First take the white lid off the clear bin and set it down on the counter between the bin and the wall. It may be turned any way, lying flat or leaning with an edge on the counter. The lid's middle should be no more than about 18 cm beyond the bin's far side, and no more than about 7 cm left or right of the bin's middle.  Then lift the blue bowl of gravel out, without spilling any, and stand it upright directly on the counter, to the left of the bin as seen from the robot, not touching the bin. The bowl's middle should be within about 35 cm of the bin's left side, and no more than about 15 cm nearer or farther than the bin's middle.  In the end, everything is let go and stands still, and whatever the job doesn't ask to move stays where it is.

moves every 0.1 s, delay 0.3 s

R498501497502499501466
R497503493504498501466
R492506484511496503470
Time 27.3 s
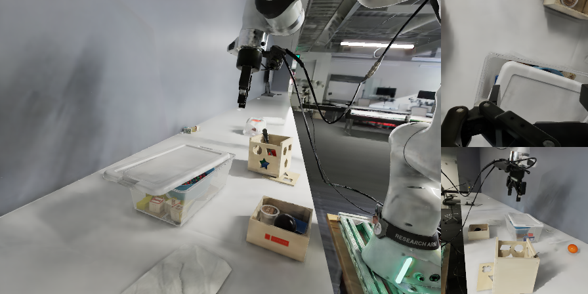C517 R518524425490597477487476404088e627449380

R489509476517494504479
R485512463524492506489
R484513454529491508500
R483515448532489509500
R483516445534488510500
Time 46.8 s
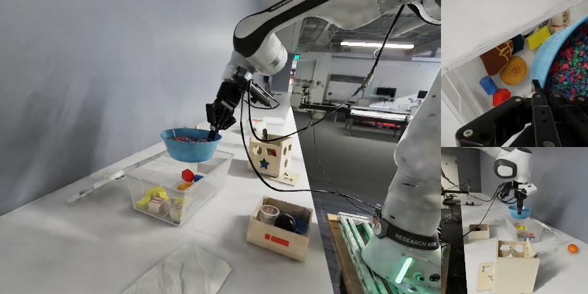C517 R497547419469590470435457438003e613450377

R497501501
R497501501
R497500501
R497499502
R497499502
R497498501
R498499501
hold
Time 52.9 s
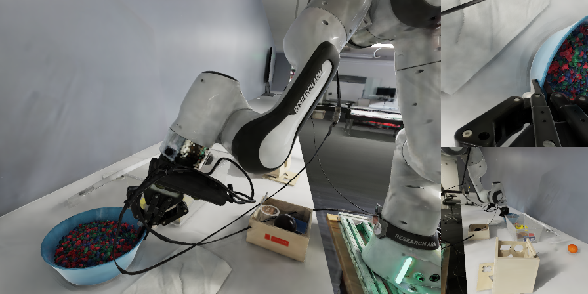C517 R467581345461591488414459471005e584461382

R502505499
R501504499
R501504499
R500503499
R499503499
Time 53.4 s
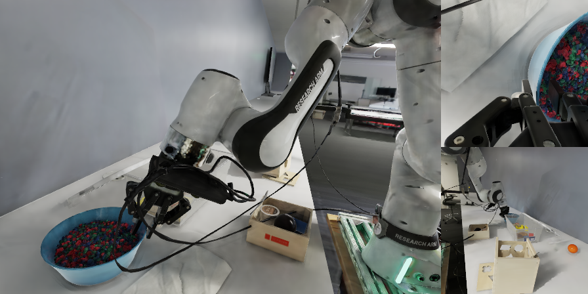C517 R467581346460591488414458471026e585461381

R499502499
R499501499
R500497500
R501492500
R505482501
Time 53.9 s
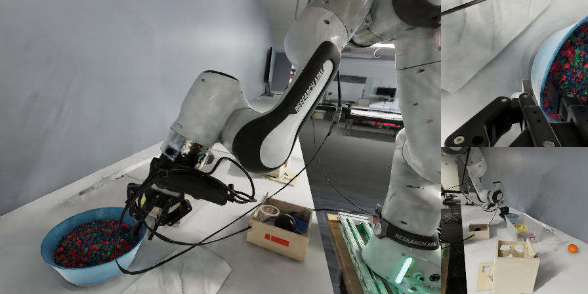C517 R468581346461591488414459471026e585461381

R508472502
R511459504
R513450507502498501500
R515446508503498501500
R516445508504497501500
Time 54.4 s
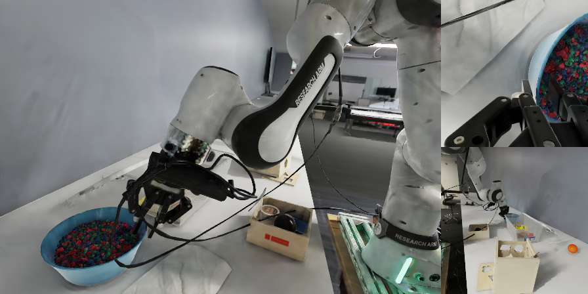C517 R468578345461591487413459474026e587460381

R515455507504497501500
R513465507504497501500
R510480507503498501500
R508491507503498500500
R506498507502498500500
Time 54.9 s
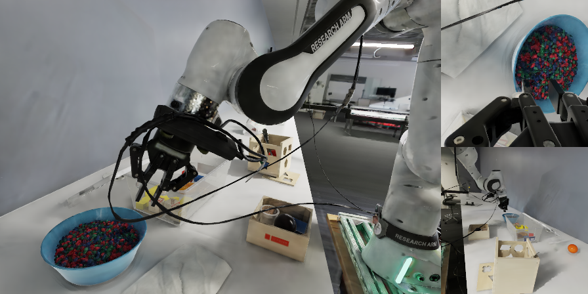C517 R470560345461591486413458474026e599454375

R505500506502498500500
R504500506502498500500
R504499505502497501500
R503498504
R503498503
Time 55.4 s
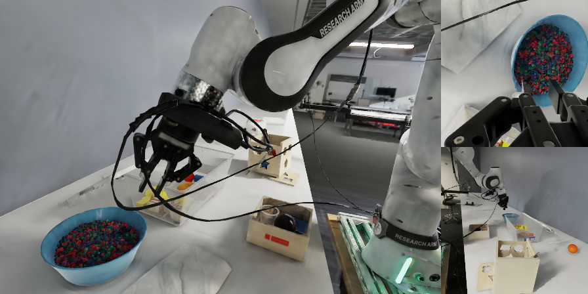C517 R471557346461591487413459473026e602453373

R502498502
hold
hold
hold
R498500499
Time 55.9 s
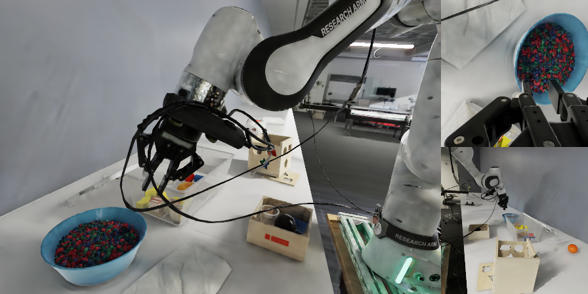C517 R472556347461591488414459471026e604452372

R498500499
R498500499
R498500499
R498500499
R498500499
R498500499
R498500499
R498500499
R498500499
R498500499
R498500499
R498500499
R498501499
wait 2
